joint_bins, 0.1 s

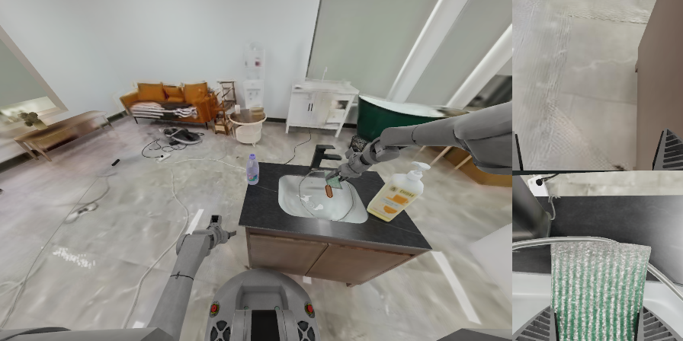R joints 45 -43 -144 -49 128 -34 12, 667 -424 27, 40 12 -91, -4 -99 -16, 69. L joints 66 0 1 -103 -1 56 -1, 447 212 -182, 51 -3 -86, -1 -100 3, 119. Base. Camera 51 26 640, 75 0 -66, 0 -100 0

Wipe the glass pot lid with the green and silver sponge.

128 128 128 128 128 128 128 142 128 128 128 128 128 128 128 253 128 128 128
